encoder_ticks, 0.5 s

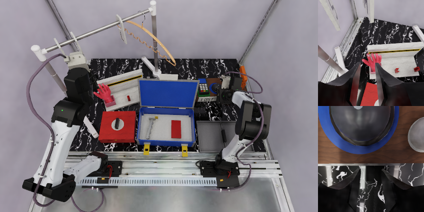R joints -12 102 60 -15 -9 -13, 395 -369 36, 56 2 -83, 6 -100 2, 35. L joints -17 57 78 -38 -33 -8, 294 315 381, 92 30 -25, 30 -95 -3, 24. Camera -171 12 947, 50 0 -86, 0 -100 0
1909,3205,2729,1879,1949,1896,35,1860,2701,2934,1612,1677,1960,24

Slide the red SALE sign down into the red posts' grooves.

1913,3113,2740,1768,1945,1929,35,1860,2701,2934,1612,1677,1960,24
